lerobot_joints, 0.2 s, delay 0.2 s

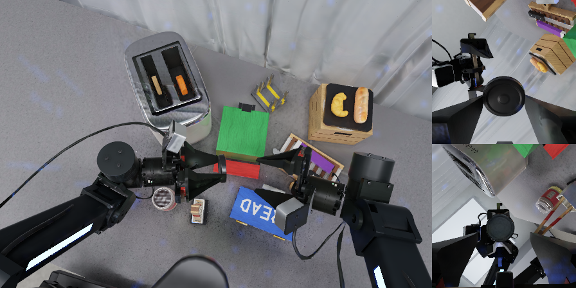R joints 5 99 66 -30 -66 -113, 349 -60 247, 8 93 -36, -67 -22 -71, 73. L joints -12 99 34 57 57 -34, 342 27 239, 35 -93 -9, 67 31 -67, 54. Camera 245 5 797, 25 7 -97, 27 -96 0
{"right_j1.pos": 4.9, "right_j2.pos": 99.1, "right_j3.pos": 66.1, "right_j4.pos": -30.4, "right_j5.pos": -66.3, "right_j6.pos": -113.5, "right_grip.pos": 88, "left_j1.pos": -12.5, "left_j2.pos": 98.6, "left_j3.pos": 34.1, "left_j4.pos": 57.0, "left_j5.pos": 56.8, "left_j6.pos": -33.9, "left_grip.pos": 65}

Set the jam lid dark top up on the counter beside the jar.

{"right_j1.pos": 4.7, "right_j2.pos": 98.9, "right_j3.pos": 66.6, "right_j4.pos": -31.5, "right_j5.pos": -63.7, "right_j6.pos": -114.7, "right_grip.pos": 89, "left_j1.pos": -3.7, "left_j2.pos": 84.0, "left_j3.pos": 45.8, "left_j4.pos": -9.4, "left_j5.pos": 60.4, "left_j6.pos": 7.5, "left_grip.pos": 16}
